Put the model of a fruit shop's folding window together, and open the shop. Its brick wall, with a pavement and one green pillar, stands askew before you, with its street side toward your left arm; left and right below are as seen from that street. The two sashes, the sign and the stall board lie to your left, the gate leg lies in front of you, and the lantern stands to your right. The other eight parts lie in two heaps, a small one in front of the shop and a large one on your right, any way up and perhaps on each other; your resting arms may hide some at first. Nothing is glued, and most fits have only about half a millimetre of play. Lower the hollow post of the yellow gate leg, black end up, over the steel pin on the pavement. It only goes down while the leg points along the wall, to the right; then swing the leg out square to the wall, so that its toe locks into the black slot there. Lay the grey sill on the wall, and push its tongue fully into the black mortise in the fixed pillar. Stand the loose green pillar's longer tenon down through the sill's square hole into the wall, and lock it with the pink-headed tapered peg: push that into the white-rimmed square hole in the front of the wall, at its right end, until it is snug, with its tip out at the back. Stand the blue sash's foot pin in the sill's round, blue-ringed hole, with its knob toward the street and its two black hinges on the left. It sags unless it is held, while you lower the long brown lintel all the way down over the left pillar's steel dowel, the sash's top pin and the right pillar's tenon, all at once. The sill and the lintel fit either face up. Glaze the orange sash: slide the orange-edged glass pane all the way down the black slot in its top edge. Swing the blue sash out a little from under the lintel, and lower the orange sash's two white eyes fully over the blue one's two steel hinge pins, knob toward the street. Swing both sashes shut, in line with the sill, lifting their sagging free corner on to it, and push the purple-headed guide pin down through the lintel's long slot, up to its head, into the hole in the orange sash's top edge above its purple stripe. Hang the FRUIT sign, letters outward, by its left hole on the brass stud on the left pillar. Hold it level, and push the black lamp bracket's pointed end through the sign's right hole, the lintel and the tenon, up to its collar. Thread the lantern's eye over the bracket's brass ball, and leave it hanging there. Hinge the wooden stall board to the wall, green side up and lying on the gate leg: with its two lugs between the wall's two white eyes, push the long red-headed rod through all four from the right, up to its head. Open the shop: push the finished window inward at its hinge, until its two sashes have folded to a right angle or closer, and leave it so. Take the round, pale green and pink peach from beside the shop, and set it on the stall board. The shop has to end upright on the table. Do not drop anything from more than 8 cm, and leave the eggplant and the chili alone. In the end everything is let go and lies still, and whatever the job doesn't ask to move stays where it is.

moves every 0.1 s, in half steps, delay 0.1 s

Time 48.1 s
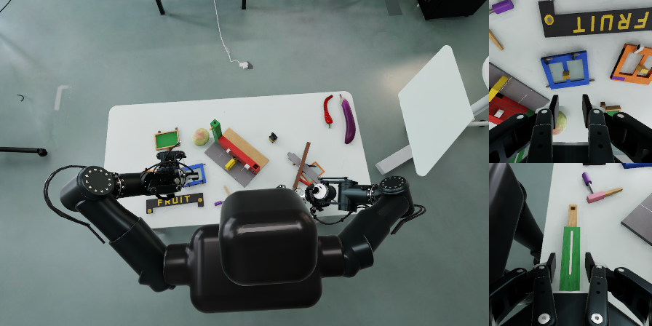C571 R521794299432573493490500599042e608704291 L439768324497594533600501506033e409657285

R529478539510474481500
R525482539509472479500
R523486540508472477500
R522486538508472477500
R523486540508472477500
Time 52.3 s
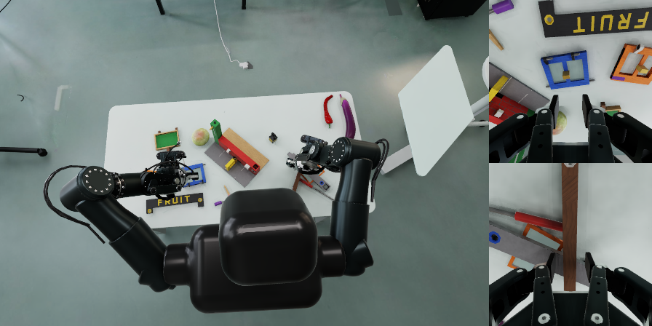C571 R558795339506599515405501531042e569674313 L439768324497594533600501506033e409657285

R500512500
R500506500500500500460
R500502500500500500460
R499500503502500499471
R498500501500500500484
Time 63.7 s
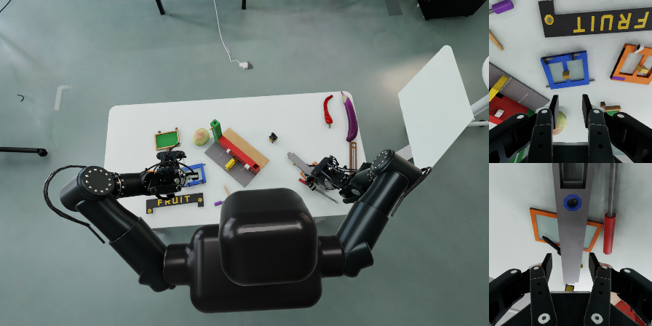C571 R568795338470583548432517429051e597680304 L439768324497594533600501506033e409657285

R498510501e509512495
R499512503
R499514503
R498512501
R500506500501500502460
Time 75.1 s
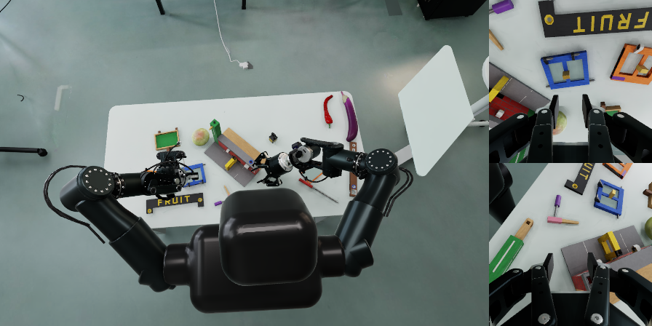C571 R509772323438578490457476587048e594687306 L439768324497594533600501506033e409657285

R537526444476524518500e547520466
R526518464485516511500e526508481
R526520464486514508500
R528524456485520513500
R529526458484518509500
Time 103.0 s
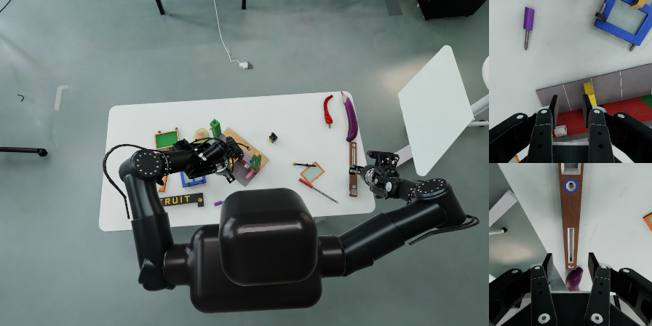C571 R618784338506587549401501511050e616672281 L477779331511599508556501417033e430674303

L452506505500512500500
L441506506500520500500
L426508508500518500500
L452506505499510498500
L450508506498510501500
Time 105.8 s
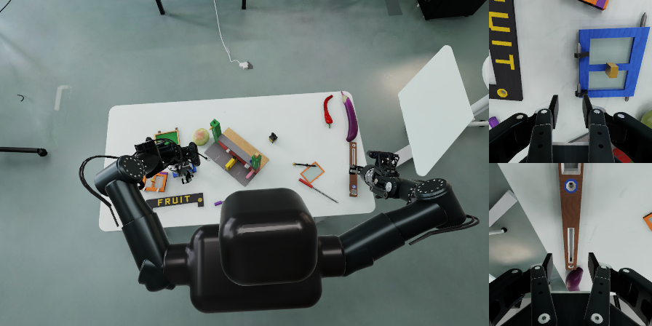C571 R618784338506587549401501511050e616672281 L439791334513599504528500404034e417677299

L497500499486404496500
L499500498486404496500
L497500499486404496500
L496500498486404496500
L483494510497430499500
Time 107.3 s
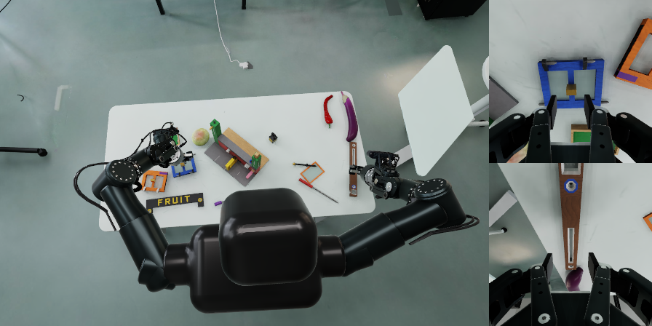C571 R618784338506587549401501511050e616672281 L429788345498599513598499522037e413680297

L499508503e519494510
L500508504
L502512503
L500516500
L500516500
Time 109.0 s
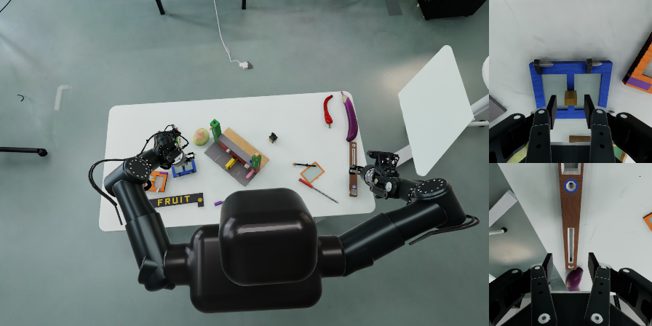C571 R618784338506587549401501511050e616672281 L429797347497599513597500524037e419685300

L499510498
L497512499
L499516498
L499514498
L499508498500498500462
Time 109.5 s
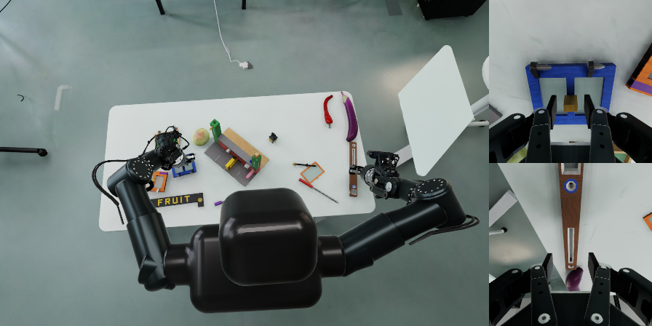C571 R618784338506587549401501511050e616672281 L429800347497599513597500524037e419688301

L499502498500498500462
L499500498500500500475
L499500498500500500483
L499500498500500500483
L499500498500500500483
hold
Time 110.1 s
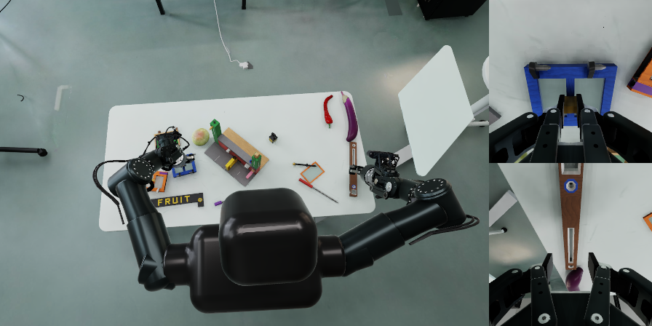C571 R618784338506587549401501511050e616672281 L429800347497599513597500524017e419688300

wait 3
L502474499
L503446501499498498490
L523424508506492487490
L542418508513488479490
L556424505512484472490
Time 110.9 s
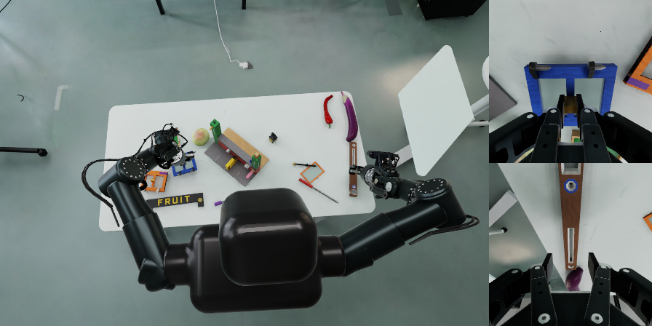C571 R618784338506587549401501511050e616672281 L432790346502599515596494528017e416680298

L560432504512482468490
L564436502510484464490
L564436502507484464490
L563436505506482466490
L560440504506482466490
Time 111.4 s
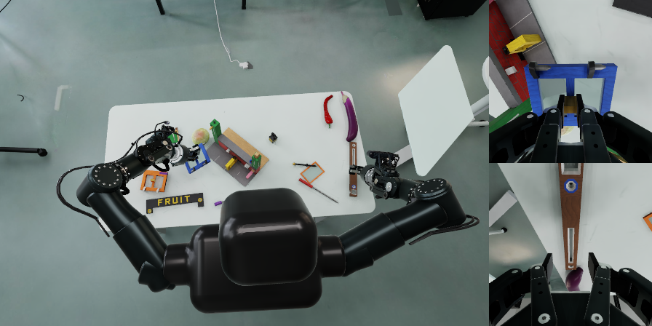C571 R618784338506587549401501511050e616672281 L448773346528593524584464540017e407672291

L559446503505484465490
L557450502505484465490
L554458501505484465490
L551464501505484465490
L547474498505484465490
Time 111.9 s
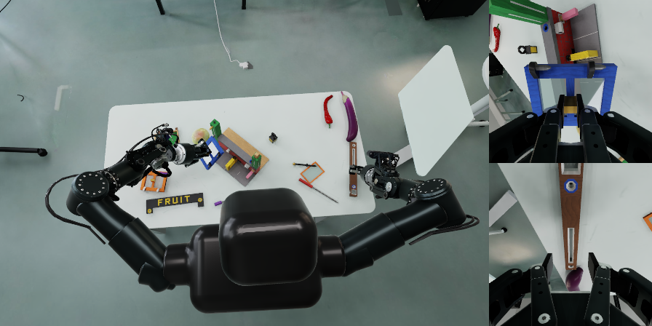C571 R618784338506587549401501511050e616672281 L464760347552578534562438549017e401671285

L547478498507486464490
L542486497508486465490
L540492498508484465490
L523500496474464459490
L506504494439448454490
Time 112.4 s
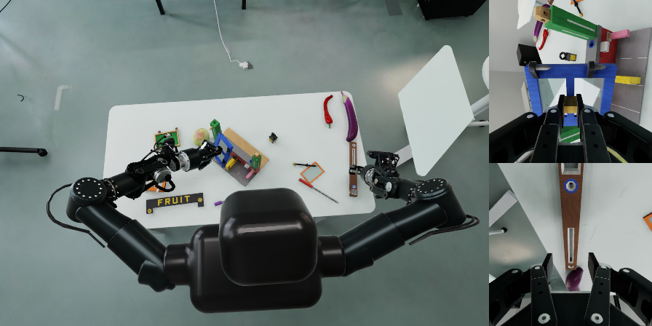C571 R618784338506587549401501511050e616672281 L474755347567557547529421555017e397677283

L502500499432444454490
L499498503434444453490
L498500501434444453490e488524486
L497502502435442455490e487526485
L497502502434442453490
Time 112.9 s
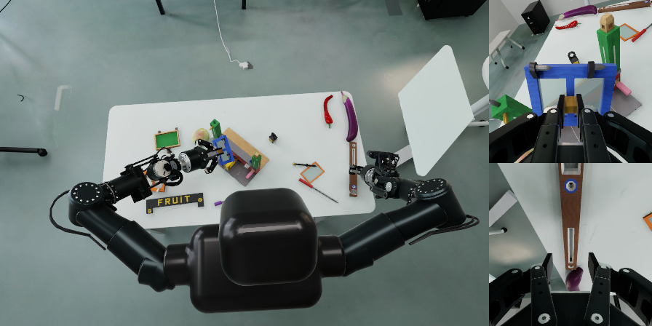C571 R618784338506587549401501511050e616672281 L475755347568557547463472588017e395682281

L499502498433444451490
L498500501434444453490
L497502502432444454490
L498500504432444454490
L498500504435442455490
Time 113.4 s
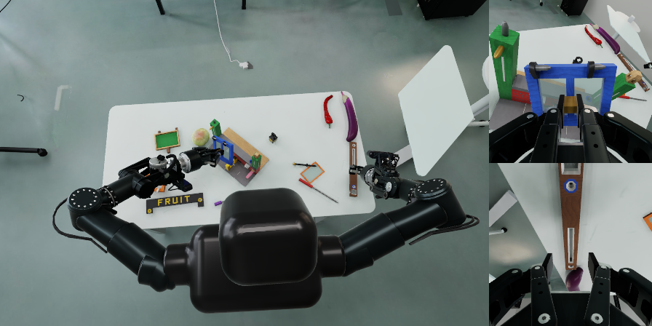C571 R618784338506587549401501511050e616672281 L474756347568557546427547550017e393687278

L497502502435442455490
L499502498432444454490e487580461
L515502498464464458490e488598456
L530504496490476455490e497594458
L535518489503484461490
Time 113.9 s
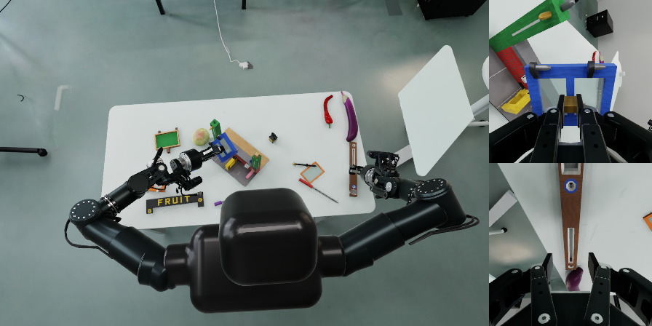C571 R618784338506587549401501511050e616672281 L476755348570550551446584491017e391700273

L535516493510486464490
L534518494510488464490
L534520494509490463490e532588468
L534524494510490464490e542594464
L531526494509490463490
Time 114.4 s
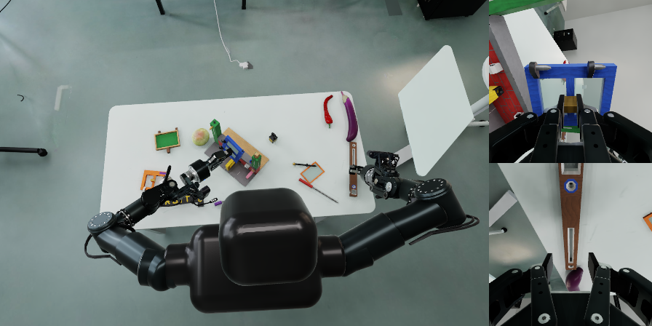C571 R618784338506587549401501511050e616672281 L484758347576521562477597496017e396718267

L532522500506494471490
L531518505503496482490
L527512507504496486490e542544489
L521510504503498489490e537540483
L515508505499498491490
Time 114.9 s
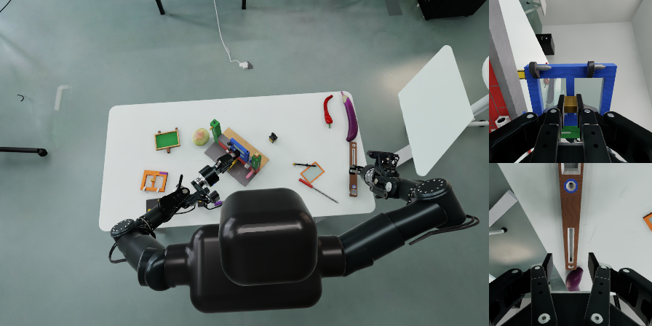C571 R618784338506587549401501511050e616672281 L491762347575502566496600502017e406732263

L514504508
L514502508
L515500510
L514502508e520514498
L512500505e517514493
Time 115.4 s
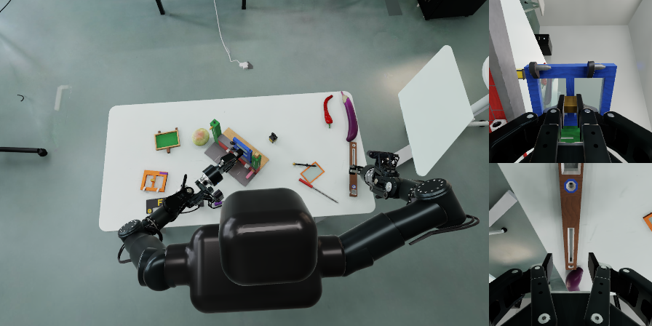C571 R618784338506587549401501511050e616672281 L494764349574500567499600501017e410735263

L504500502
hold
hold
hold
L503504498
L503506498
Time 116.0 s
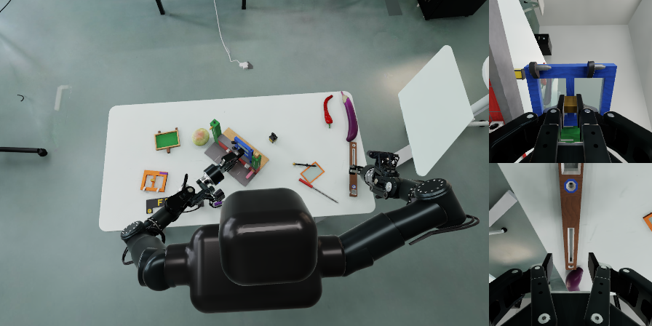C571 R618784338506587549401501511050e616672281 L495764350574500567499600501017e412736263

L503506498
L504506495
L504510495
L502514499e515512489
L500512500e515512489
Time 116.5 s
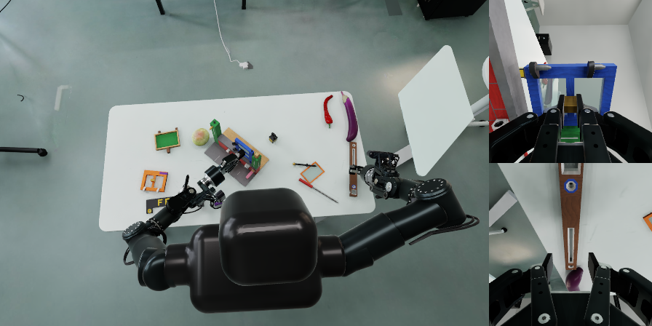C571 R618784338506587549401501511050e616672281 L496766349575500567498600502017e413737262

L501512502
L501514502
L502512499
L502504499
hold
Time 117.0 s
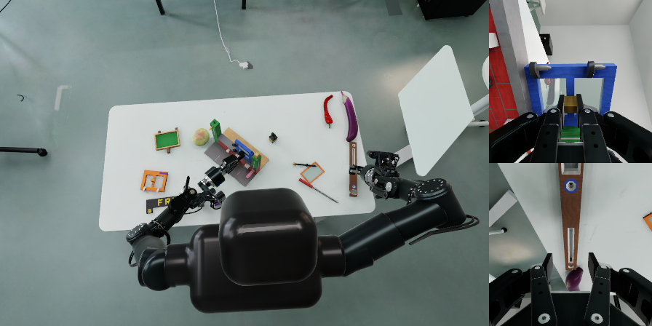C571 R618784338506587549401501511050e616672281 L495769349574500567499600501017e416739261

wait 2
R499514503
R501526506
R499522503
R499520503
R499518505
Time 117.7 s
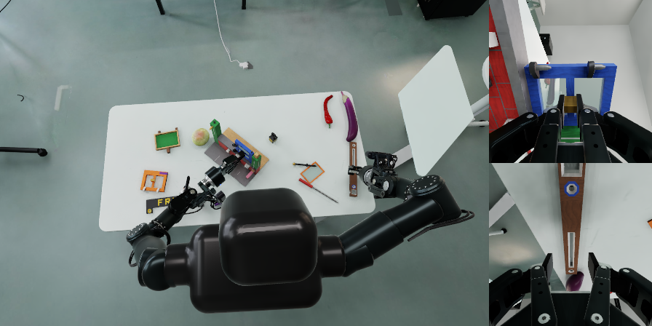C571 R618788339506587549401501511050e615674284 L495769349574500567499600501017e416739261

R499518505
R499512503
R499512503
R500514504
R498514504
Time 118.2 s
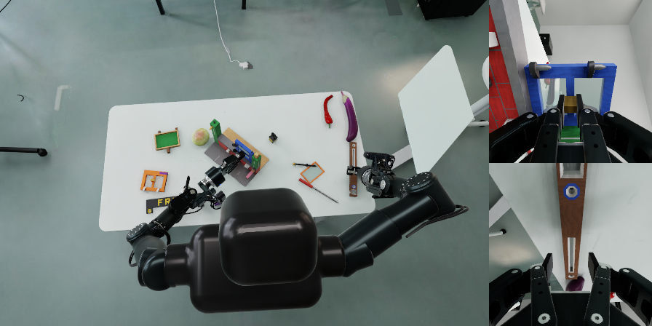C571 R618791340506587549401501511050e614677287 L495769349574500567499600501017e416739261

R498510504
R499506503
hold
hold
hold
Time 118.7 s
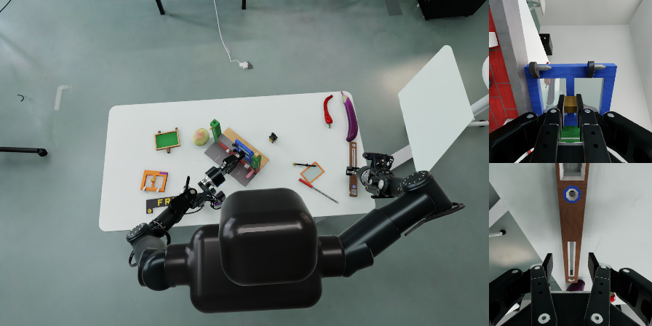C571 R618794340506587549401501511050e613679288 L495769349574500567499600501017e416739261

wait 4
R499512503
R499522505503498501500
R499524503
R502522499
R501518502
R500510500
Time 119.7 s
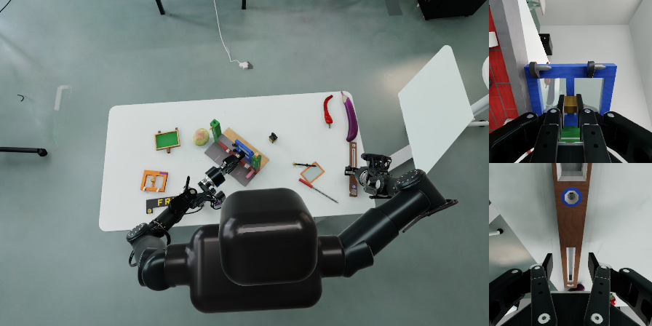C571 R618798341505586550401500510050e612683290 L496769349574500567499600501017e416739261

R500508500
R499512503
R499516503
R500512500
R500504500499500498460
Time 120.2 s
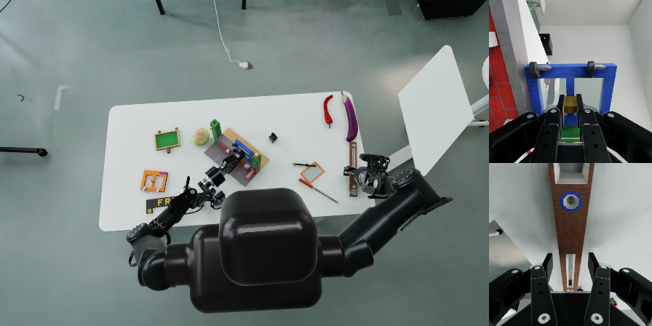C571 R618801342505586550401500510050e611685292 L496769349574500567499600501017e416739261

R500500500500500500460
R498500501500500500463
R501500497500500500473
R501500497500500500473
R501500497498500501473
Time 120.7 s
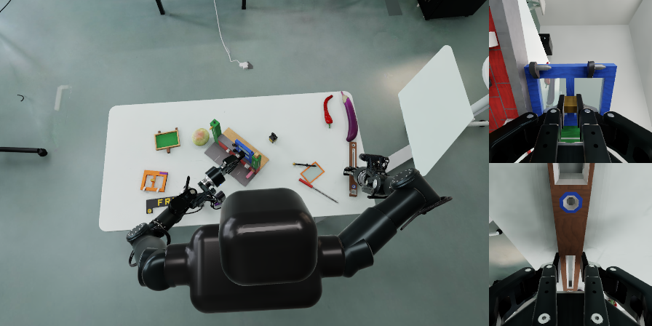C571 R618801342505586550401500510028e611686292 L496769349574500567499600501017e416739261

R502500499
hold
hold
hold
R499498494
R500494488
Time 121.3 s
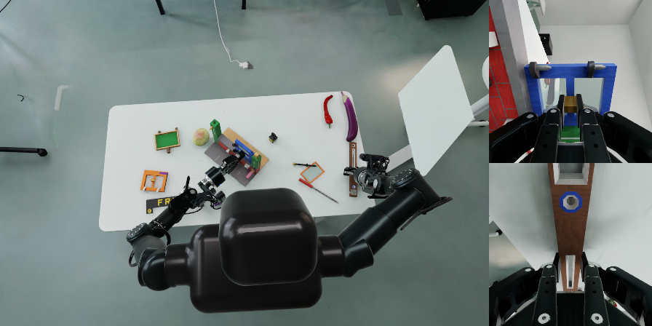C571 R618801342505587550401500510028e611685292 L496769349574500567499600501017e416739261

R497478488
R498464492
R497474499
R499490503
hold
